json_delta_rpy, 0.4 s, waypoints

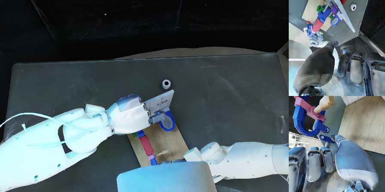R 225 7 76, 40 88 -25, 91 -42 -2, 13, tips -38 -85 194, -36 -104 194, -20 -77 98, -1 -80 91, 17 -86 81. L 365 20 316, 34 -39 -86, 34 -80 50, 30, tips -47 79 196, -45 116 196, -20 75 101, 1 78 94, 18 84 83. Camera 176 51 1037, 33 -2 -94, -6 -100 0

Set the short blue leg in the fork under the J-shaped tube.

{"right": {"position": {"x": 2.9, "y": 1.9, "z": -0.9}, "rotation": {"roll": 0.1, "pitch": 0.2, "yaw": 0.0}, "grip": 0.00, "thumb": {"thumb_x": 0.0, "thumb_y": 0.1, "thumb_z": 0.1}, "middle": {"middle_x": 0.1, "middle_y": 0.2, "middle_z": 0.2}, "ring": {"ring_x": 0.1, "ring_y": 0.1, "ring_z": 0.1}}, "left": {"rotation": {"roll": 0.0, "pitch": 0.0, "yaw": -0.1}, "grip": 0.35, "thumb": {"thumb_x": 0.4, "thumb_y": 0.7, "thumb_z": -0.3}, "index": {"index_x": 0.3, "index_y": -0.7, "index_z": -0.2}, "ring": {"ring_x": -0.1, "ring_y": 0.1, "ring_z": -0.1}}}
